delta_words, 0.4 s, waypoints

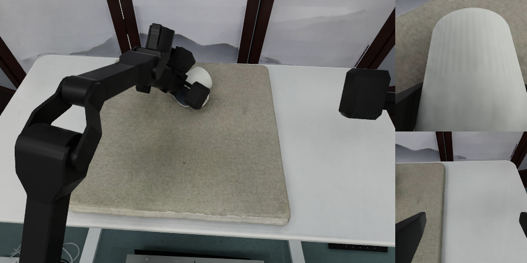R 290 282 279, 8 62 78, 100 -1 -9, 86. L -19 530 532, 46 74 49, 75 -2 -66, 80. Camera 609, 1 81 58, 100 -1 0

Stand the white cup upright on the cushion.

R right 0 tipaway 0 L right 0 tipaway 0 close 11
